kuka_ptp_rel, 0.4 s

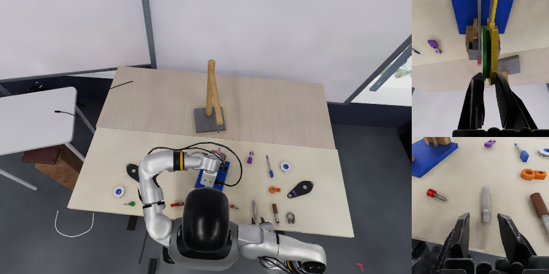R joints 24 -87 78 -19 14 -61 -62, 101 -211 38, 88 14 -46, 15 -99 0, 32. L joints -108 38 -78 -10 16 -16 -79, 292 -22 177, 49 -10 -87, 23 97 1, 13. Camera -91 8 1041, 49 1 -87, 7 -100 2

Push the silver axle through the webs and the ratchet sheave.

R: PTP_REL {A1 -0.39, A2 -0.09, A3 0.55, A4 -0.13, A5 0.14, A6 -0.04, A7 0.12}
R: GRIP(31.8)
L: PTP_REL {A1 -0.29, A2 0.14, A3 -0.34, A4 0.00, A5 -0.23, A6 -0.19, A7 0.34}
L: GRIP(0.0)
